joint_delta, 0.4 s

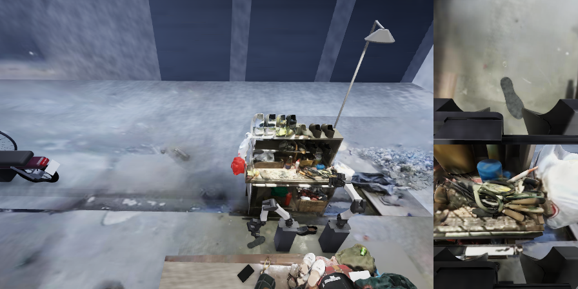R joints 1 71 70 -42 1 1, 328 -248 293, 73 0 -69, 0 -100 0, 73. L joints 89 134 43 22 -6 -7, -4 560 -110, -9 36 -93, 99 13 -4, 73. Camera -1209 934 1946, 81 2 -59, 3 -100 0

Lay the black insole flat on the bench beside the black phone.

L450681557680400379501
